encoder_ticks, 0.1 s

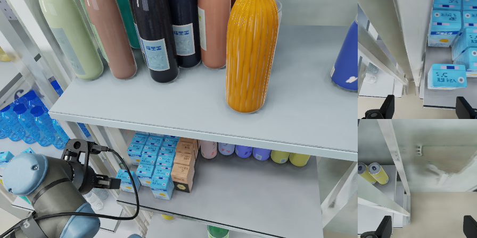R joints -74 -54 -112 -77 83 14, 377 -347 418, 48 -2 -88, -1 -100 2, 88. L joints -32 -56 -154 -45 71 53, 331 387 113, 43 2 -90, 4 -100 0, 76. Camera 72 10 757, 61 26 -75, 25 -96 -12
1208,1428,774,1170,2988,2208,88,1689,1408,299,1537,2851,2652,76

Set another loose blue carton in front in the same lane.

1208,1428,774,1170,2988,2208,88,1798,1268,368,1600,2858,2656,76
